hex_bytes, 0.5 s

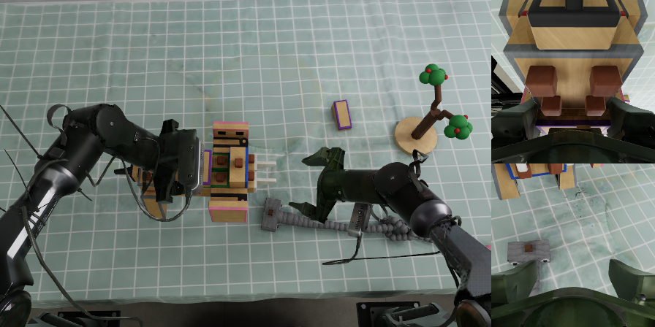R 114 772 272, -57 77 30, 32 -13 94, 85. L -94 693 266, 51 86 2, 2 -3 100, 63. Camera 856, 0 93 38, 100 0 0

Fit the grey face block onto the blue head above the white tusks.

7B67E97E585180687C24C8787A591288D7DA843C6B
